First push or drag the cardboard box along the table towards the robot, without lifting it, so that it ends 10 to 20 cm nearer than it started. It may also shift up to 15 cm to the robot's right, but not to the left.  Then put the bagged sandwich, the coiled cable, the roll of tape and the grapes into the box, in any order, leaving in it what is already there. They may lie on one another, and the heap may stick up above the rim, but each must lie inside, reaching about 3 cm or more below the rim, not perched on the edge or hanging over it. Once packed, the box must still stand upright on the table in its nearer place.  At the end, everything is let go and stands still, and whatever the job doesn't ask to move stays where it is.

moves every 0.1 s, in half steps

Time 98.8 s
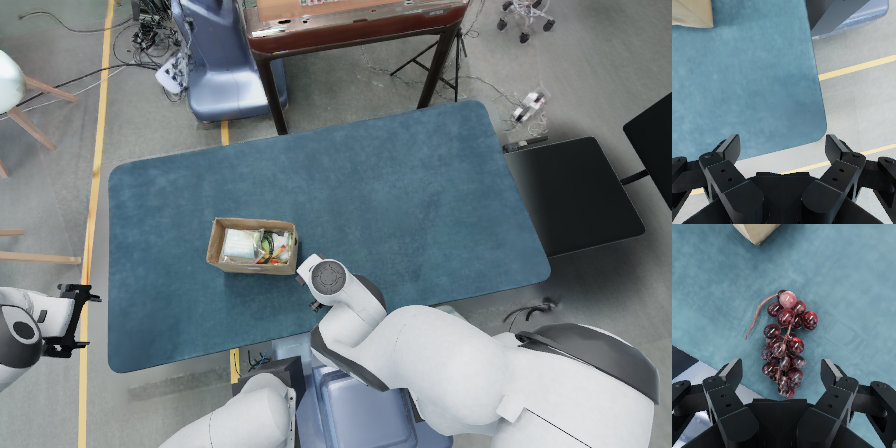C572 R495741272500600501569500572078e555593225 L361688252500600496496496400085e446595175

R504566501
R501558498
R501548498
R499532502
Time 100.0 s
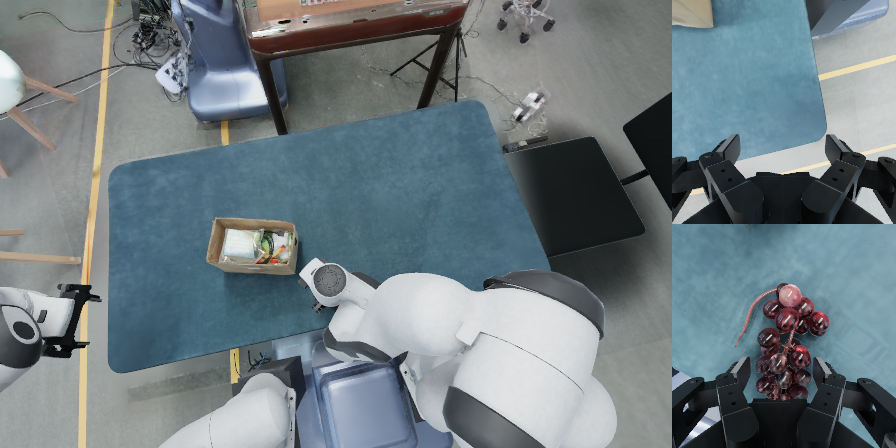C572 R495751271500600500569500573055e550596239 L361688252500600496496496400085e446595175

R501500506501500498460
R500502500500500500460
R500502497498500499460
R500502497498500499460
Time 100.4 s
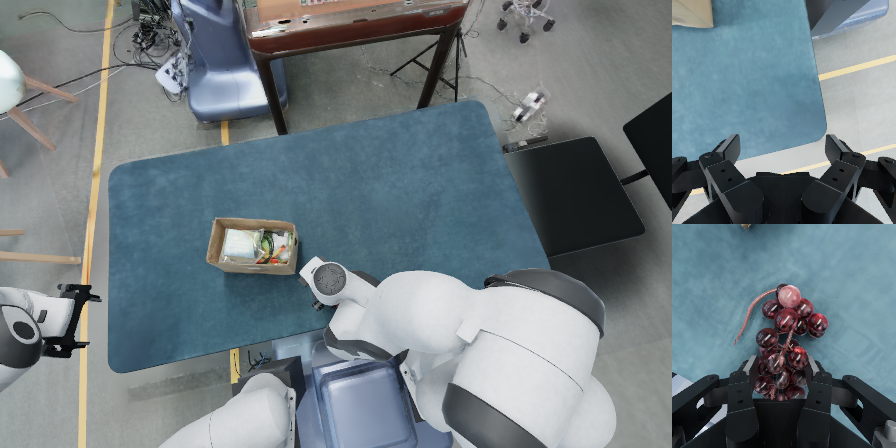C572 R495751272500600500569500572045e550596239 L361688252500600496496496400085e446595175

R500502497498500499460
R500500497
hold
hold
hold
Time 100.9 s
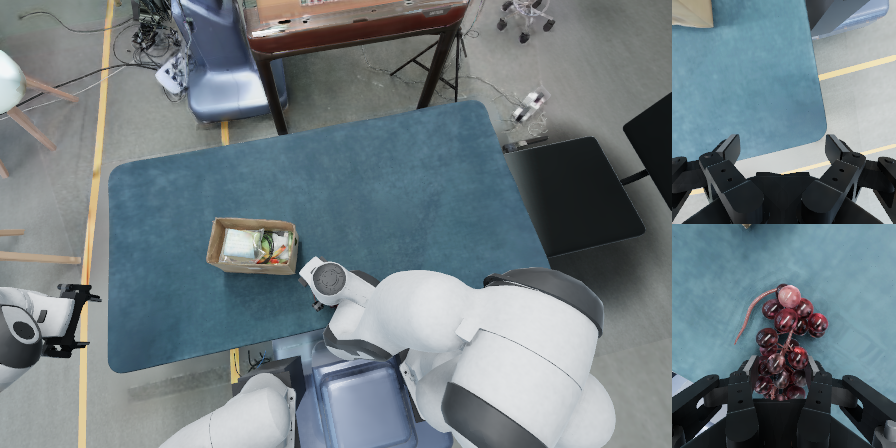C572 R495751272500600500569500572045e550596239 L361688252500600496496496400085e446595175

R500470497
R501438498
R496394502503492503490
R494354511510484503490
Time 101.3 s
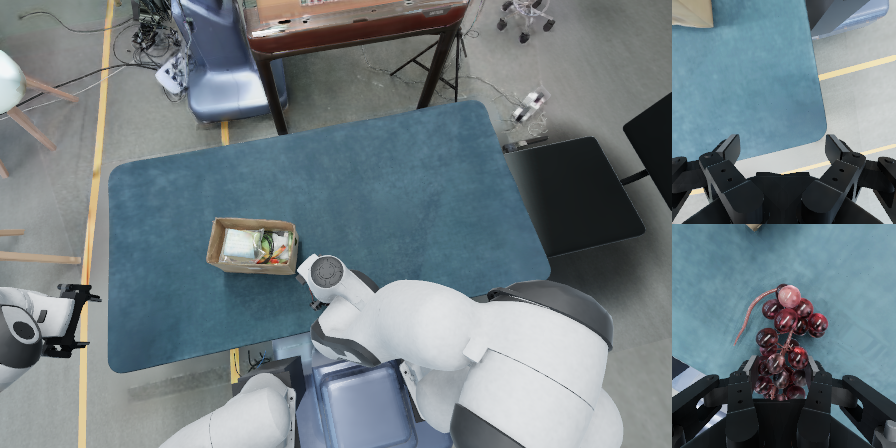C572 R493746271500600495569504572045e552594232 L361688252500600496496496400085e446595175

R492328519517478508490
R492318522520474511490
R489322527518470512490
R486330527517468514490
